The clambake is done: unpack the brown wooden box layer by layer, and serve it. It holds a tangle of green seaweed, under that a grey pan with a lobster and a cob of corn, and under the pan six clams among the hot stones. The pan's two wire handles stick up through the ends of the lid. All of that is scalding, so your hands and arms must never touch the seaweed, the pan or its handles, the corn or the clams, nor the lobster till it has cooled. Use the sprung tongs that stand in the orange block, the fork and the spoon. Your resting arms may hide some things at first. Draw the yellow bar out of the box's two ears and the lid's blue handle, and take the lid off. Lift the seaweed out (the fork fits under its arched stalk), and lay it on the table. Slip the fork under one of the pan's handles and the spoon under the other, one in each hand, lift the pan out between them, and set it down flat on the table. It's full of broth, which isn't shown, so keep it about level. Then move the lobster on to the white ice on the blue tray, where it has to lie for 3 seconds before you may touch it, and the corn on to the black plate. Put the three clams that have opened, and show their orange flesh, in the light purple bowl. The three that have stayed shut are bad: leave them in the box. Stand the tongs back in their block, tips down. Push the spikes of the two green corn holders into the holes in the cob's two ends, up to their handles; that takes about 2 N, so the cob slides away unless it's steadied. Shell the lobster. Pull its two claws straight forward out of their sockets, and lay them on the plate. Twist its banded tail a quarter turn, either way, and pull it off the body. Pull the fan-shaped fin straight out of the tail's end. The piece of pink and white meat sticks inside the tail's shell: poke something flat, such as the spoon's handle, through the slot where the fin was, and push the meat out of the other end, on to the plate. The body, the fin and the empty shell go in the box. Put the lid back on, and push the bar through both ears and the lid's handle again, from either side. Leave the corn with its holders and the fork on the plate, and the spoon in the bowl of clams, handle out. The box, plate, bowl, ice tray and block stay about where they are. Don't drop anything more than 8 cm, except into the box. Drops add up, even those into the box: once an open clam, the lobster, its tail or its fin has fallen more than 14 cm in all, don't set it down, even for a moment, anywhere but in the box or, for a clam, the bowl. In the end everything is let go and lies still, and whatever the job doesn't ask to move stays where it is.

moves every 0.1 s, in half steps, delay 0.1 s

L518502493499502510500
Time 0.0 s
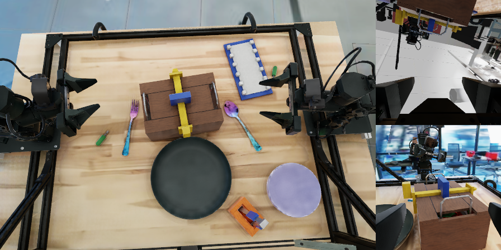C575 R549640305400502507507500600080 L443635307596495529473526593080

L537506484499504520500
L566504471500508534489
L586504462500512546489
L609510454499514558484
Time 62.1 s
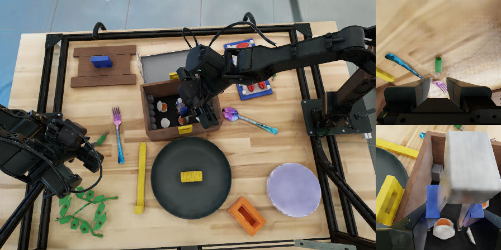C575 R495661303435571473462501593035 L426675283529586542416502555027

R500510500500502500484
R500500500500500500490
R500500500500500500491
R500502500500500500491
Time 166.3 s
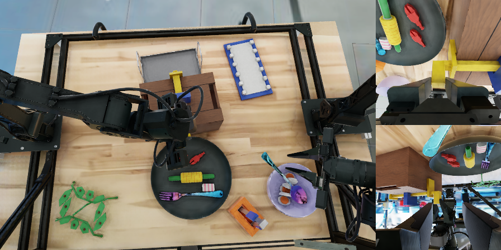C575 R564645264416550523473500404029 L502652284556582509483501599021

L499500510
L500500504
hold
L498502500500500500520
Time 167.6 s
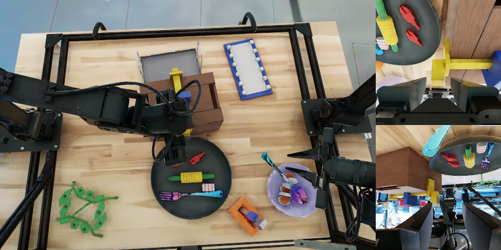C575 R564645264416550523473500404029 L500647285557582509484500599039

L432432500
L432450502
L446466505
L472486503
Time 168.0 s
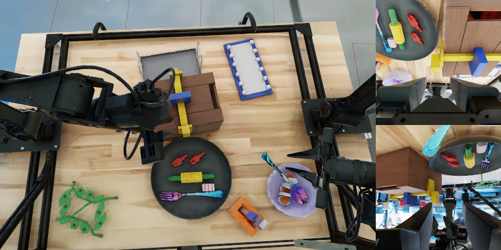C575 R564645264416550523473500404029 L488637285557582509484500599039

L490494499
hold
hold
hold
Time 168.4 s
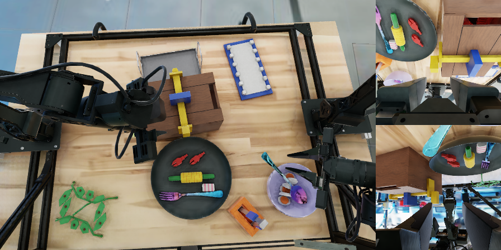C575 R564645264416550523473500404029 L486636285557582509484500599039

hold
hold
hold
hold
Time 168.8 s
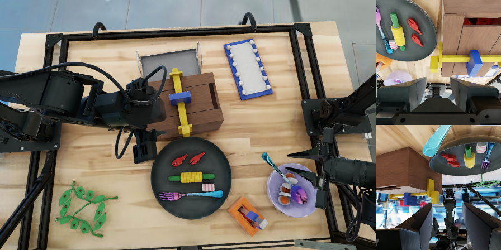C575 R564645264416550523473500404029 L486636285557582509484500599039

hold
hold
hold
hold
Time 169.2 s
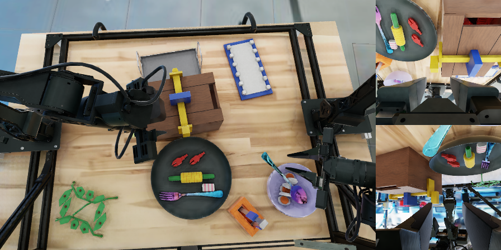C575 R564645264416550523473500404029 L486636285557582509484500599039

hold
hold
hold
hold
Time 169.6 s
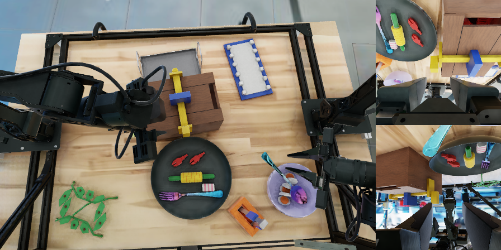C575 R564645264416550523473500404029 L486636285557582509484500599039

done
